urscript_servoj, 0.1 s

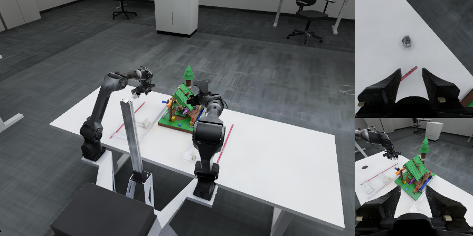R joints 9 68 -43 67 32 -80, 312 -138 281, 64 56 -53, 66 -75 1, 60. L joints -8 130 -104 27 57 -77, 511 308 79, 27 38 -88, 80 -60 -2, 51. Camera -614 -423 926, 72 31 -62, 38 -92 -1
servoj([0.1587, 1.1803, -0.7545, 1.1699, 0.5526, -1.4037]) # right
rq_move(102) # right
servoj([-0.1387, 2.2624, -1.8135, 0.4661, 0.9899, -1.3469]) # left
rq_move(125) # left

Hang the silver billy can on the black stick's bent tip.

servoj([-0.1548, 2.3436, -1.7265, 0.9273, 0.9149, -1.8046]) # left
rq_move(107) # left
